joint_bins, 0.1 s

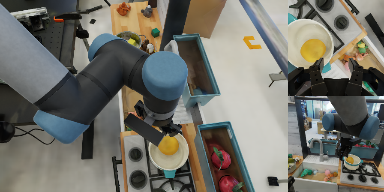R joints -218 -44 88 -134 -90 89, 631 -315 128, 1 0 -100, -80 60 -1, 52. Camera 580 -488 669, 3 46 -89, 100 -5 1

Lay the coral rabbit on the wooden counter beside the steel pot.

129 125 133 125 127 135 157
